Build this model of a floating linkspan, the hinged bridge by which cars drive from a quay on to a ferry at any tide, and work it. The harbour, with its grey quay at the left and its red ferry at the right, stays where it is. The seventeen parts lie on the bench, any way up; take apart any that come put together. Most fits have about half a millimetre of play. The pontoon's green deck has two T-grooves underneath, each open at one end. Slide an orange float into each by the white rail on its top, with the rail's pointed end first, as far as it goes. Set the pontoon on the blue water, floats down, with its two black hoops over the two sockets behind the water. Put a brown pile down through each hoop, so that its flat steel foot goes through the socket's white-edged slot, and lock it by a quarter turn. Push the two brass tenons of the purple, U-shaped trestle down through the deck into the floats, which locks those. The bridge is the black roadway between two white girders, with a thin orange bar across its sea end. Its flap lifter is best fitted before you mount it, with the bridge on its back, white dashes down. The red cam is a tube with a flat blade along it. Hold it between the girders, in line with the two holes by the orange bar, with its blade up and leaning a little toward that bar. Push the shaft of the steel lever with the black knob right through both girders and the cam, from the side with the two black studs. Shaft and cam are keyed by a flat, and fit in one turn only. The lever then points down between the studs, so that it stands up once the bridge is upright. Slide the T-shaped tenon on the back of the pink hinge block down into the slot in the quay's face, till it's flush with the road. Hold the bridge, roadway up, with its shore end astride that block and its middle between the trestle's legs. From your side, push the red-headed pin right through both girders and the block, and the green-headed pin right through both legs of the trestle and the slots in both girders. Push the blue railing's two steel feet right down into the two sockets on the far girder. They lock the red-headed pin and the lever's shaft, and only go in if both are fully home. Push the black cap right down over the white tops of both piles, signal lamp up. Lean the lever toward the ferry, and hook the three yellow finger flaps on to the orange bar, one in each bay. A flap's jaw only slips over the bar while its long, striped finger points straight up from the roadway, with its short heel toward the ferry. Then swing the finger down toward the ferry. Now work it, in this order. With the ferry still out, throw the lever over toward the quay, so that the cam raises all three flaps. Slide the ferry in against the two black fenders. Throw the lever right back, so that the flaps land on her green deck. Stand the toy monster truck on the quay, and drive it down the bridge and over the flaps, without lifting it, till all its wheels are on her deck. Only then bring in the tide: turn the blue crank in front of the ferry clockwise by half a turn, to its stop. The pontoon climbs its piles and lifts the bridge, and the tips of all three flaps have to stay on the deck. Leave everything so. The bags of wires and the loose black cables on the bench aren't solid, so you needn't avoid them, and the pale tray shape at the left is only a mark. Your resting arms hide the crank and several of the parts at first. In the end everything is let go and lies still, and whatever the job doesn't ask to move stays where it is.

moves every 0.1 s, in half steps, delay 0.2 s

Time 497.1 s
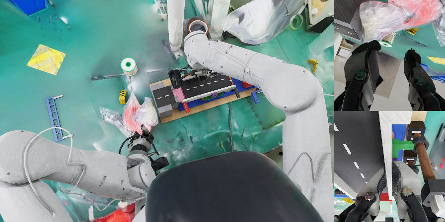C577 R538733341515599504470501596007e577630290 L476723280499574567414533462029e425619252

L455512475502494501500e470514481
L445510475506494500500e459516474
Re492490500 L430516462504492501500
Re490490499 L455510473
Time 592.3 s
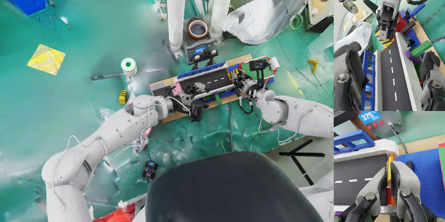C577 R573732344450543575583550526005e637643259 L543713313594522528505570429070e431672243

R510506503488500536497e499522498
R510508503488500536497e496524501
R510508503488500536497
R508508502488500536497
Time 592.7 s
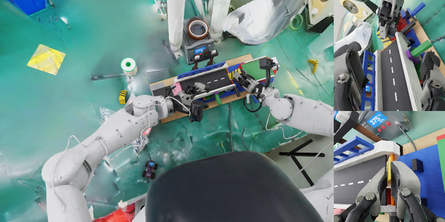C577 R575733345439534572565573520005e636646260 L543713313594522528505570429070e431672243

R506506502492500521497
R502504501
hold
hold
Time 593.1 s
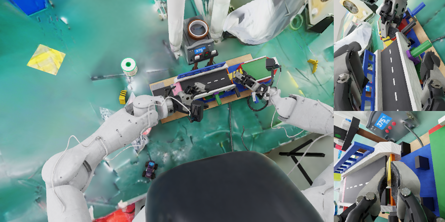C577 R576734345434528570553584516005e635649261 L543713313594522528505570429070e431672243

hold
R500500500501500498515
R500500500501500498515
R500500500500500500511
hold
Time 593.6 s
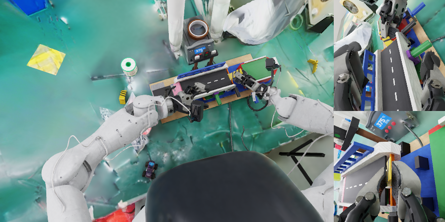C577 R576734345434528570553583516011e635649261 L543713313594522528505570429070e431672243

hold
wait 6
R515494483
R530488467
R543462456
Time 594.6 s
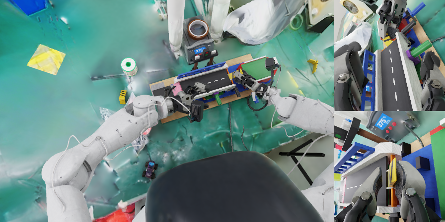C577 R576734345434528570553583516017e636648260 L543713313594522528505570429070e431672243

R544438452
R558454478502506494500
R566480501500510485500
R556492509500508484500
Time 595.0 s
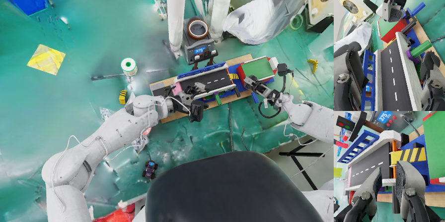C577 R586728336435530570555582515018e643644248 L543713313594522528505570429070e431672243

R556498513500510484500
R561506513499512479500
R557506511499510481500
R558506514500508484500
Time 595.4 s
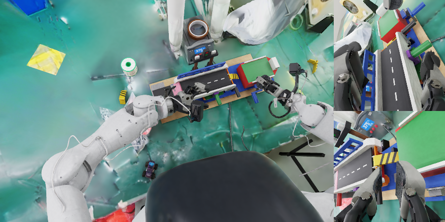C577 R601729337447541574568573508018e646643240 L543713313594522528505570429070e431672243

R564508515501508482500
R571512515499510481500
R569510515498512479500
R571510515499512475500
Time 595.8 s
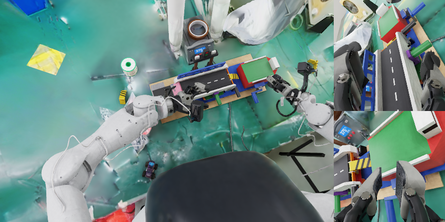C577 R612732339456548576576565504018e647643237 L543713313594522528505570429070e431672243

R555506513501510482500
R556508513500510484506
R563512513498508483506
R571514513498508483500
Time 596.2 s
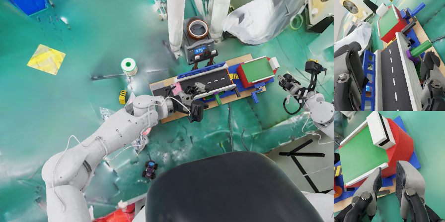C577 R627736341472555578586551495020e647643237 L543713313594522528505570429070e431672243

R541508509499506489500
R542510507498508485500
R553512510498510479500
R553512510499510479500
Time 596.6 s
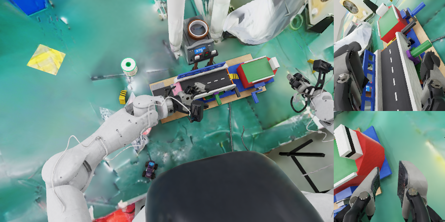C577 R638738343481559579590542490023e647643238 L543713313594522528505570429070e431672243

R555512511499508481500
R561516511497508482500
R567516512497508481500
R568516510498510479500
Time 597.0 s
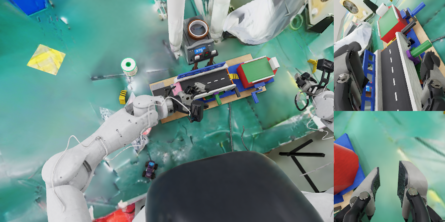C577 R651741345497562579594527482023e646643241 L543713313594522528505570429070e431672243

R564516509498510479500e491516518
R556516509499508481500e491518516
R531510507499506489500
R524510504498504491500
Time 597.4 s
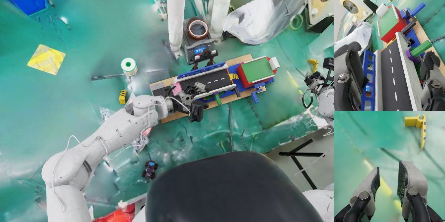C577 R665744346512562578596513475023e644645246 L543713313594522528505570429070e431672243

R525504509500504492500
R527506507500504492500
R524506504498504493500
R517506505500504494500
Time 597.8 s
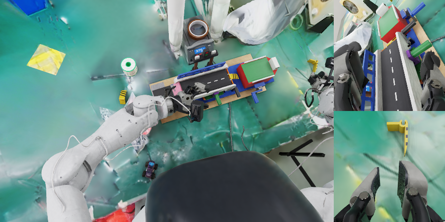C577 R671746347518562576596507472023e643647248 L543713313594522528505570429070e431672243

R513504506
R512504503499502496500
R512502503
R509504505499502496500
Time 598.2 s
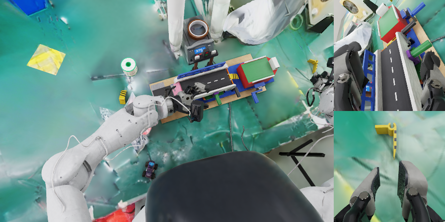C577 R675747347523562576595503469023e642648250 L543713313594522528505570429070e431672243

R509504505
R501502504
hold
R496500501
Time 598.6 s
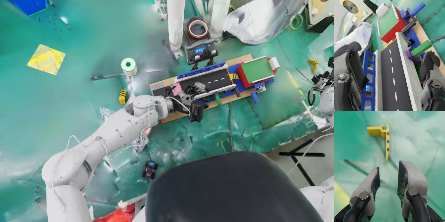C577 R677747348525561575595500468023e641649251 L543713313594522528505570429070e431672243

R495500503
R497500503
hold
hold
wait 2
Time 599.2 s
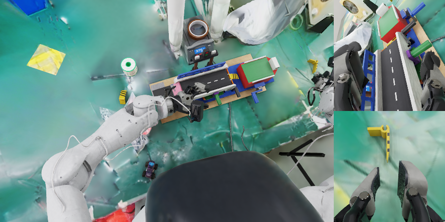C577 R677747348525561575595500469023e640650252 L543713313594522528505570429070e431672243

R503516513
R507534529502498501500
R506538533
R512534526
R514526525
R512524526
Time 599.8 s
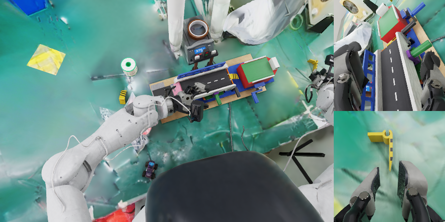C577 R677753353523561576595502469023e635656258 L543713313594522528505570429070e431672243

R509518521
R506516514
R507508506
R502506501
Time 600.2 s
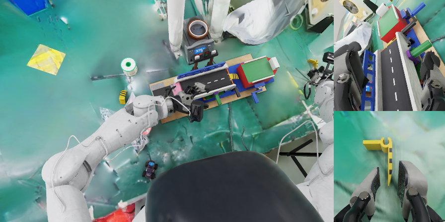C577 R680757359523561576595502469023e627666263 L543713313594522528505570429070e431672243

R499504498498500499477
R497504497498500499477
R494504498500500500488
R496504499
